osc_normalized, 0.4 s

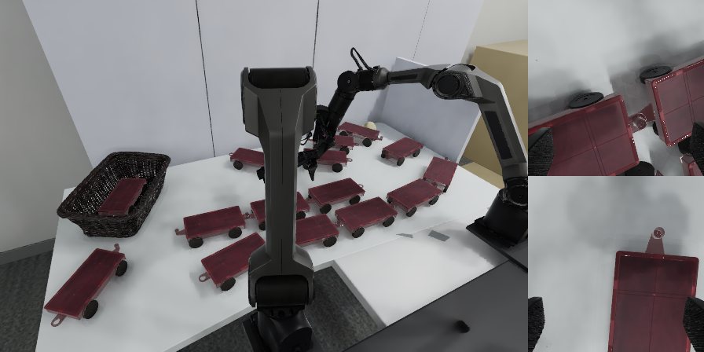R 456 -61 99, 16 29 -94, 87 -49 -1, 94. L 318 101 94, 4 -37 -93, -29 -89 34, 93. Camera -229 435 569, 74 -33 -58, -41 -91 0

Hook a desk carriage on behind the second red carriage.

[0.064, -0.167, 0.007, -0.045, 0.022, -0.075, -0.89, -0.029, -0.243, 0.001, -0.031, -0.172, -0.406, -0.89]
